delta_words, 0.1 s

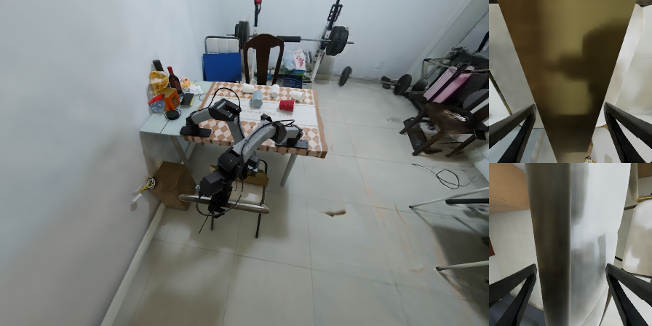R -111 674 254, -25 92 -29, 14 33 93, 98. L -6 924 587, 0 100 0, -15 0 -99, 98. Camera 737, 0 81 59, 100 0 0

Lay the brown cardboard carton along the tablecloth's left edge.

R left 14 up 11 away 11 tipaway 1 cw 1 tipleft 2 L left 2 down 11 tipaway 0 open 1
